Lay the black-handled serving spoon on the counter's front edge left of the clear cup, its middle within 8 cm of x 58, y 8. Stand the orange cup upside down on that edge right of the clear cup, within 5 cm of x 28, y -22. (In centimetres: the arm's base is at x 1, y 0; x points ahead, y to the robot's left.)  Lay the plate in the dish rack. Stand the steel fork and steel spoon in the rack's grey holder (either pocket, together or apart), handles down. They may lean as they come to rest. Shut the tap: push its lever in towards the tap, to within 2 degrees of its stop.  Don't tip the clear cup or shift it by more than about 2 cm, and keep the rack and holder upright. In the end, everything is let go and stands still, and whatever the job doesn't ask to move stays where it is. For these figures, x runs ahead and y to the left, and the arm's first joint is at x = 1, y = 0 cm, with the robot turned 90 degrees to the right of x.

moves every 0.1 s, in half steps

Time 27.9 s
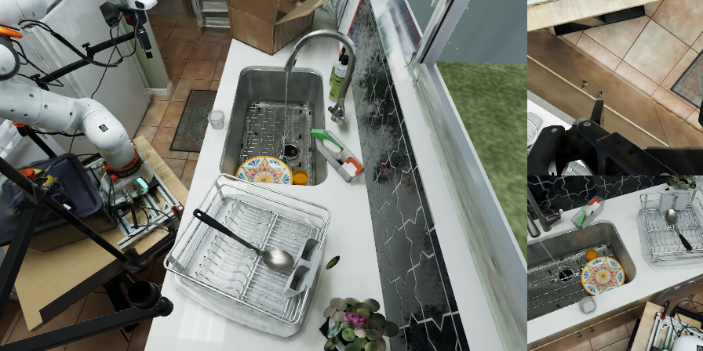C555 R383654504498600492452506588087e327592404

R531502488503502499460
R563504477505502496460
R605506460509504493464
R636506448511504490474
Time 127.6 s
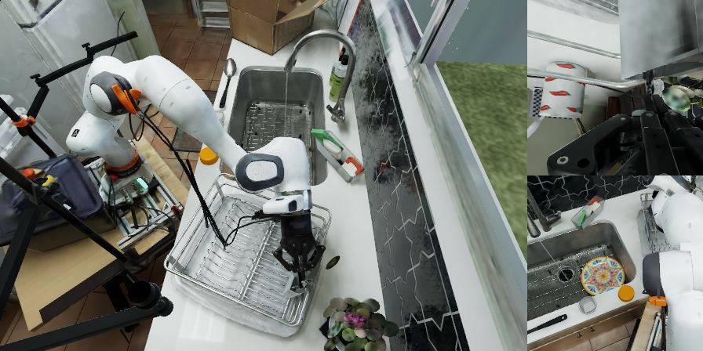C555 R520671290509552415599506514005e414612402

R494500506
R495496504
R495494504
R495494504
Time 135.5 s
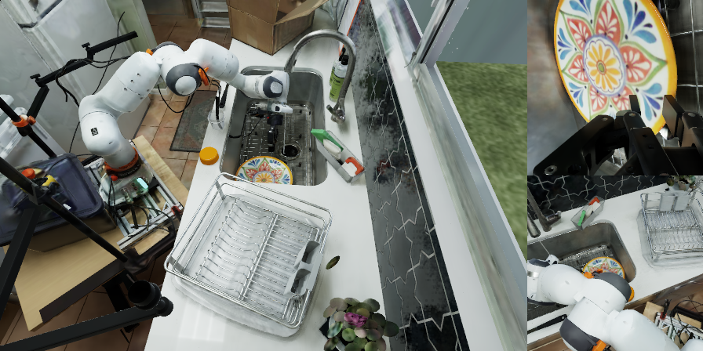C555 R505750459487573432525568569029e424638456

R514542527506508517500
R506532522505508515500
R500522516506508513500
R495514513506508513500
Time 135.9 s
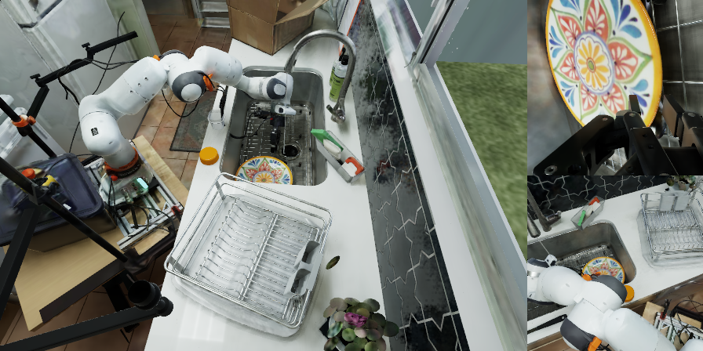C555 R508753461485572432524569568029e426645458

R493512512506506513500
R491512511504506512500
R489514510506506510500
R488516509506506510500
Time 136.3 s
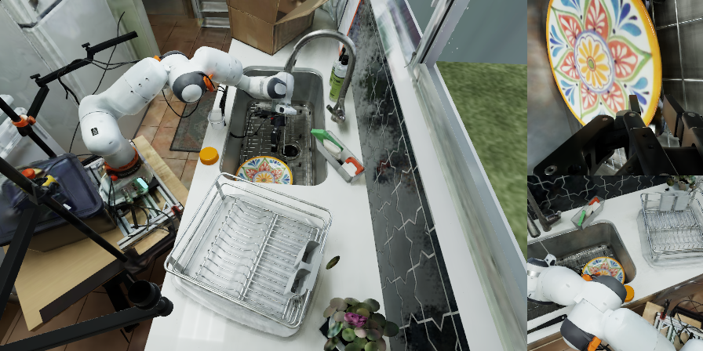C555 R508752461485572432524569568029e426646458

R488516509506506510500
R488516509506506510500
R488516509506506510500
R488516509506506510500
R488516509506506510500
R493512508506504510500
R499508506503504507500
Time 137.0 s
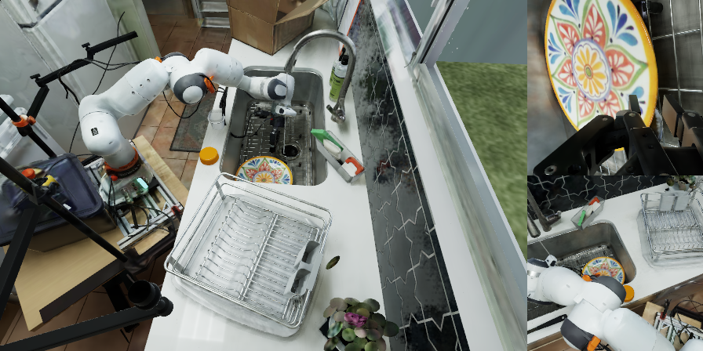C555 R506754462481572433522569569029e426647458

R504502505
R505500503
R503498502
R503498502
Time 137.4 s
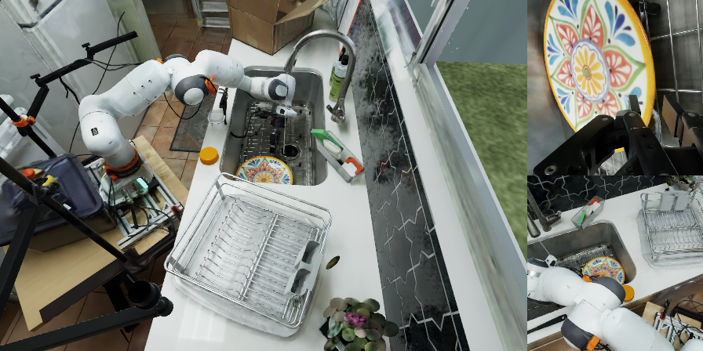C555 R506755462480572434522569568029e427649458

R502496501
R502496501
hold
hold
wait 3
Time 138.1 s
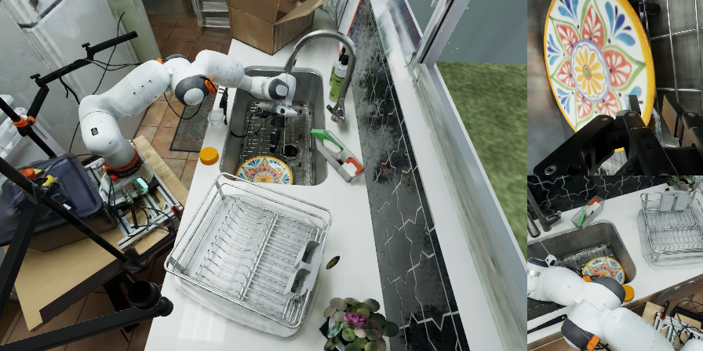C555 R507754462479572434523569569029e427649458

hold
hold
hold
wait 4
R499514497493500503500
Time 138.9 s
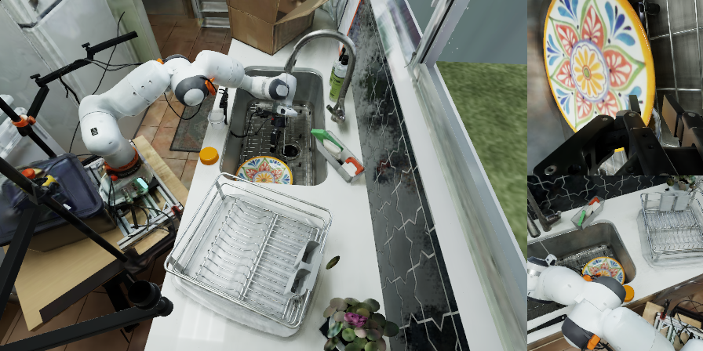C555 R506754462479572434522569569029e427650458

R498528492485500505500
R498534487481498505500
R500536484479498504500
R504524477480496502500
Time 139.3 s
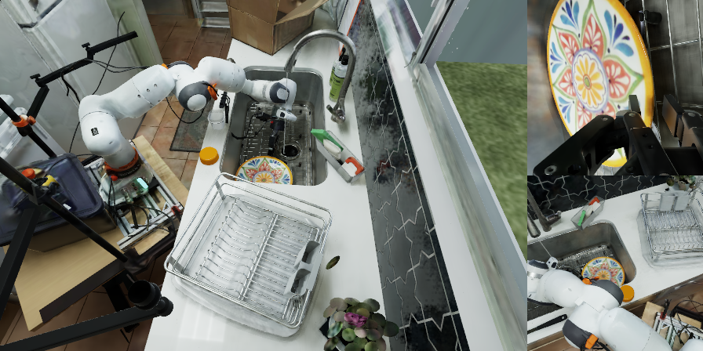C555 R504759460474567431520574564029e428657459

R508508472482494499500
R512496472485494498500
R512488472488494497500
R511488474488494497500
